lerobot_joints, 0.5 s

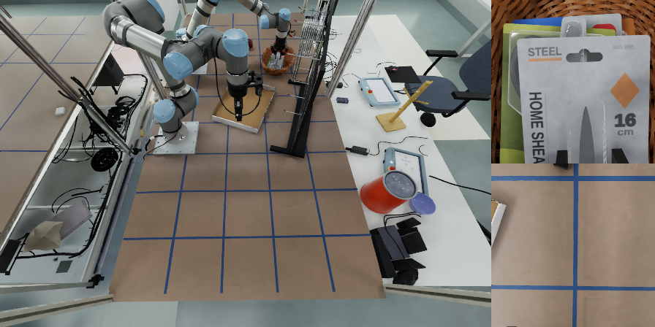R joints 53 -103 99 -87 -89 -37, 402 -504 357, 0 0 -100, 1 -100 0, 88. L joints -82 -125 -88 -57 95 -67, 685 356 59, 0 9 -100, 96 -27 -3, 30. Camera 433 -1113 997, -1 48 -87, 100 -1 -1
{"right_j1.pos": 52.8, "right_j2.pos": -102.5, "right_j3.pos": 99.2, "right_j4.pos": -86.9, "right_j5.pos": -88.7, "right_j6.pos": -37.4, "right_grip.pos": 100, "left_j1.pos": -82.2, "left_j2.pos": -124.7, "left_j3.pos": -87.8, "left_j4.pos": -56.5, "left_j5.pos": 94.8, "left_j6.pos": -67.1, "left_grip.pos": 34}

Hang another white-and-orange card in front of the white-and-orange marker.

{"right_j1.pos": 52.8, "right_j2.pos": -102.5, "right_j3.pos": 99.2, "right_j4.pos": -86.9, "right_j5.pos": -88.7, "right_j6.pos": -37.4, "right_grip.pos": 100, "left_j1.pos": -82.0, "left_j2.pos": -124.9, "left_j3.pos": -88.3, "left_j4.pos": -55.9, "left_j5.pos": 94.6, "left_j6.pos": -67.0, "left_grip.pos": 34}
